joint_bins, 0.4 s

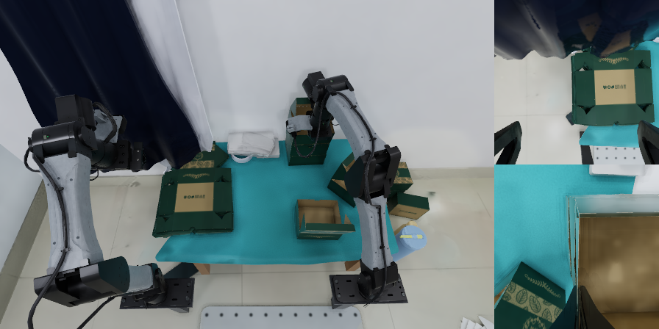R joints 16 134 140 -90 3 -76, 448 -192 169, 11 -2 -99, 99 3 11, 2. L joints 13 78 99 -85 7 12, 276 356 318, 45 -2 -89, 0 -100 2, 98. Camera -131 30 903, 55 1 -84, -2 -100 -2

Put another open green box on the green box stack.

128 131 129 127 128 130 3 128 128 128 128 128 128 255
